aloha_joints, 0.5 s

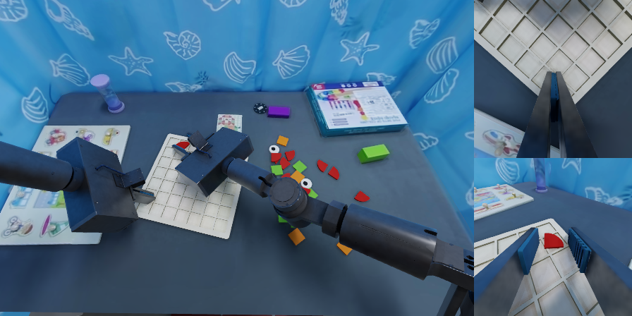R joints 140 -115 -6 23 -36 -7 -76, 493 173 21, 59 68 -44, 75 -66 0, 38. L joints -102 -74 132 -126 -25 102 6, 353 237 19, 17 -28 -94, -87 -50 -1, 0. Camera 199 48 468, 50 -1 -87, 1 -100 1
[-1.775, -1.287, 2.298, -2.194, -0.443, 1.788, 0.102, 0.00, 2.452, -2.007, -0.108, 0.403, -0.635, -0.119, -1.333, 0.51]

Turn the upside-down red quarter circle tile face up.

[-1.775, -1.287, 2.298, -2.194, -0.443, 1.788, 0.102, 0.00, 2.484, -1.980, -0.173, 0.471, -0.520, -0.152, -1.378, 0.50]
